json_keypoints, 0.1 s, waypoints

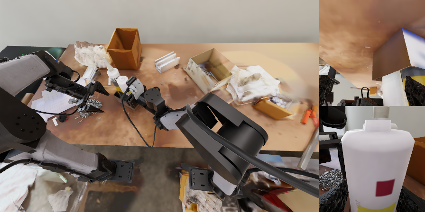R 347 193 155, 50 87 -1, 87 -50 0, 57. L 286 298 116, 0 -56 -83, 100 2 -1, 93. Camera 82 0 551, 42 6 -90, 8 -100 -3
{"right": {"points": [286.7, 89.4, 155.5, 313.3, 212.6, 154.8, 380.4, 173.8, 154.7]}, "left": {"points": [286.4, 365.0, 215.6, 343.1, 299.4, 115.2, 229.8, 297.3, 116.5]}}

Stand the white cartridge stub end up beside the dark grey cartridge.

{"right": {"points": [286.7, 89.4, 153.4, 303.5, 218.2, 149.9, 390.1, 168.1, 149.2]}, "left": {"points": [287.0, 364.5, 215.0, 343.8, 298.2, 114.9, 229.9, 296.7, 116.1]}}
